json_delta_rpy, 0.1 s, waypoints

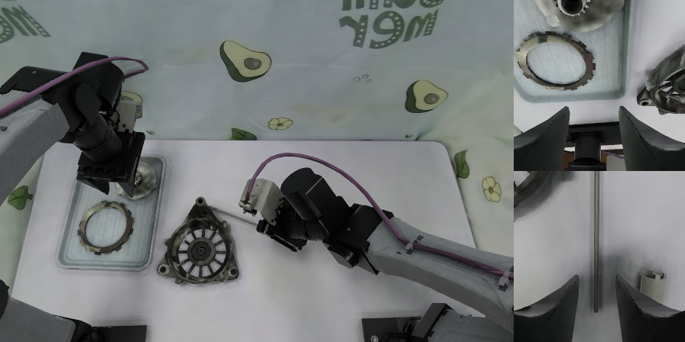R 212 -48 38, 25 60 -76, 92 -39 0, 33. L 277 247 127, -1 0 -100, -14 -99 0, 44. Camera 52 -5 728, 38 -1 -92, -3 -100 0

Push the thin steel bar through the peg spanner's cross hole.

{"right": {"position": {"x": -1.6, "y": -2.2, "z": -10.6}, "rotation": {"roll": -1.6, "pitch": 0.8, "yaw": -0.1}, "grip": 0.36}, "left": {"position": {"x": 0.0, "y": 0.7, "z": 0.0}, "rotation": {"roll": 0.0, "pitch": -0.2, "yaw": -0.4}}}
